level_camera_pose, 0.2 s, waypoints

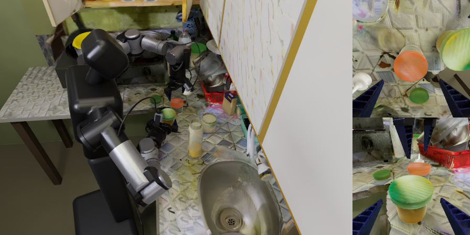R -63 913 939, 23 12 96, 97 0 -24, 103. L -3 863 1079, 1 100 0, -73 0 -69, 102. Camera 986, 0 69 72, 100 1 0
R484728485523512596597500476103 L499716520501600500427500431102

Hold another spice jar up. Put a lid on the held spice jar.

R487723487527507596596500473103 L499716520501600500427500431103
